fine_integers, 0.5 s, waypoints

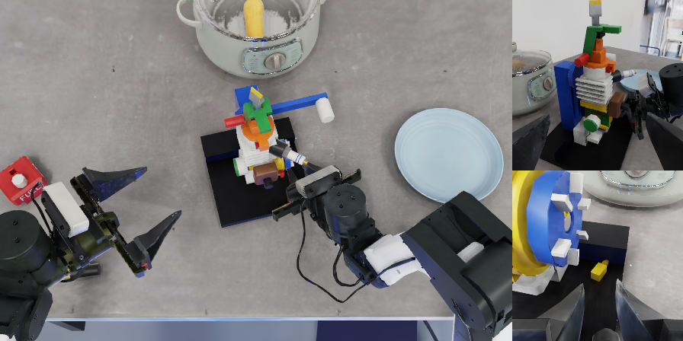R 385 -74 34, 84 40 -37, 43 -90 -1, 24. L 264 137 221, 60 -79 -13, -80 -60 1, 80. Camera 2 6 878, 41 -1 -91, -2 -100 0
38453,-7386,3365,-23550,-5204,-15870,2434,26402,13662,22091,17929,-8786,15655,7969

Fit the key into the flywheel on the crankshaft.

41255,-6163,1829,-23652,-5177,-15942,2500,26401,13661,22090,17928,-8794,15624,7970
